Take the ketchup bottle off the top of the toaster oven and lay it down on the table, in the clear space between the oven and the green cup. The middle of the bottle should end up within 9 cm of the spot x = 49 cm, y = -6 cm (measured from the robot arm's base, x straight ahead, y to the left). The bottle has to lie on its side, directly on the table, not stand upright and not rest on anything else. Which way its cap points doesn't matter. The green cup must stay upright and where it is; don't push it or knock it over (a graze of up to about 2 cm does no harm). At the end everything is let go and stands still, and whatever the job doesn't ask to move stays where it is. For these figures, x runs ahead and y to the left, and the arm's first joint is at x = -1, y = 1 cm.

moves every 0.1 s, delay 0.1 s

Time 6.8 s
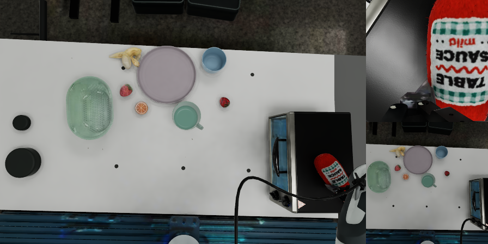C585 R642707211500600500583500556063e540591164

R500502500500500500471
hold
R500495500
R500488500
R499476500
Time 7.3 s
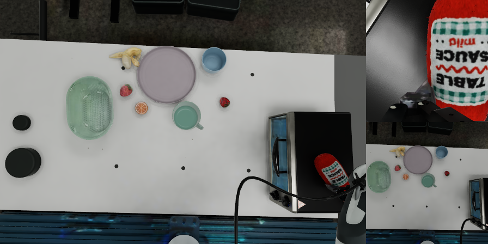C585 R643706212500600500583499556063e539590163

R499469498
R499476498
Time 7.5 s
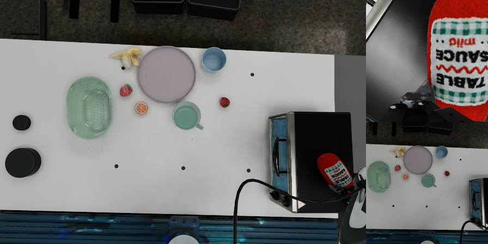C585 R643699212500600501583499556063e538589162

R500488498
R500498499
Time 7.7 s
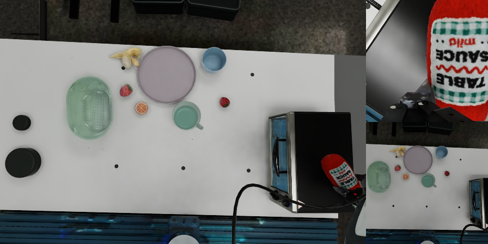C585 R642697211500600501583500556063e538589161

hold
hold
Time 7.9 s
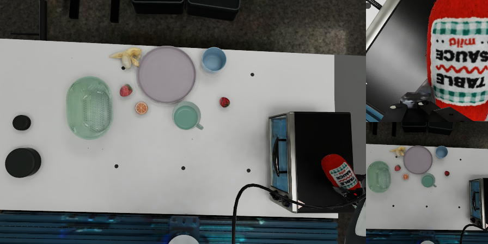C585 R642697211500600500583500556063e538589161

hold
hold
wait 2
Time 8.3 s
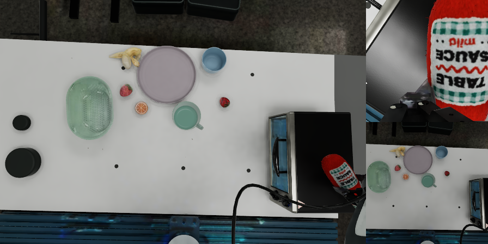C585 R642697211500600500583500556063e538589161

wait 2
R490499503500503500490
R481499506500505500490
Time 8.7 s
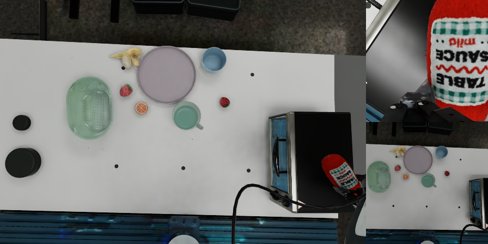C585 R642697211500600500584500554063e537588160

R470499509500507500490
R469499508500508500490
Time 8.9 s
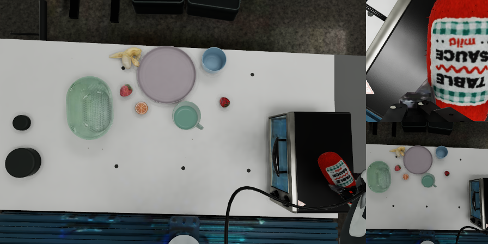C585 R635696214500600500587500550063e534586159

R468500508500508500490
R468499509500509499490
